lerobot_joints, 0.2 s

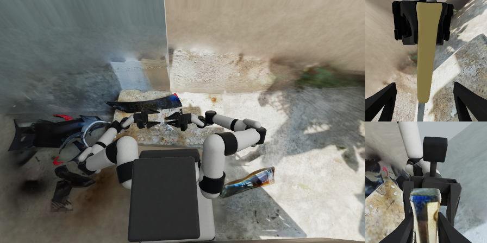R joints -44 52 -73 -101 -12 -51 -2, 324 32 232, -6 100 -5, 62 8 78, 24. L joints -5 56 -25 -101 11 -65 -46, 360 83 204, 0 -100 -1, -66 0 -75, 60. Camera -180 -23 1201, 46 -3 -89, -4 -100 1
{"right_j1.pos": -44.3, "right_j2.pos": 51.5, "right_j3.pos": -73.3, "right_j4.pos": -100.8, "right_j5.pos": -11.8, "right_j6.pos": -50.8, "right_j7.pos": -1.6, "right_grip.pos": 26, "left_j1.pos": -5.2, "left_j2.pos": 55.5, "left_j3.pos": -25.5, "left_j4.pos": -100.7, "left_j5.pos": 11.4, "left_j6.pos": -65.0, "left_j7.pos": -46.0, "left_grip.pos": 67}

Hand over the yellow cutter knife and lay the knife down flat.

{"right_j1.pos": -43.8, "right_j2.pos": 52.4, "right_j3.pos": -74.1, "right_j4.pos": -102.7, "right_j5.pos": -10.2, "right_j6.pos": -49.4, "right_j7.pos": 0.0, "right_grip.pos": 0, "left_j1.pos": -5.2, "left_j2.pos": 55.5, "left_j3.pos": -25.5, "left_j4.pos": -100.7, "left_j5.pos": 11.4, "left_j6.pos": -65.0, "left_j7.pos": -46.0, "left_grip.pos": 67}
